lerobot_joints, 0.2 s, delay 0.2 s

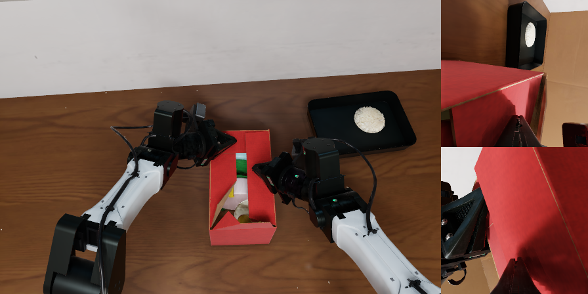R joints 11 87 53 -5 -30 67, 395 -98 168, 59 60 -54, -37 -40 -84, 0. L joints -21 122 88 -3 47 -59, 478 -47 155, 28 -86 -42, 8 -41 91, 0. Camera 69 3 896, 47 -3 -88, -8 -100 -1
{"right_j1.pos": 10.8, "right_j2.pos": 87.3, "right_j3.pos": 53.0, "right_j4.pos": -4.8, "right_j5.pos": -29.8, "right_j6.pos": 67.1, "right_grip.pos": 0, "left_j1.pos": -20.8, "left_j2.pos": 121.9, "left_j3.pos": 88.0, "left_j4.pos": -3.4, "left_j5.pos": 46.6, "left_j6.pos": -59.2, "left_grip.pos": 0}

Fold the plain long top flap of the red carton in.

{"right_j1.pos": 12.5, "right_j2.pos": 89.8, "right_j3.pos": 52.0, "right_j4.pos": -4.5, "right_j5.pos": -24.7, "right_j6.pos": 69.5, "right_grip.pos": 0, "left_j1.pos": -20.8, "left_j2.pos": 121.3, "left_j3.pos": 85.3, "left_j4.pos": -5.3, "left_j5.pos": 46.2, "left_j6.pos": -58.2, "left_grip.pos": 0}
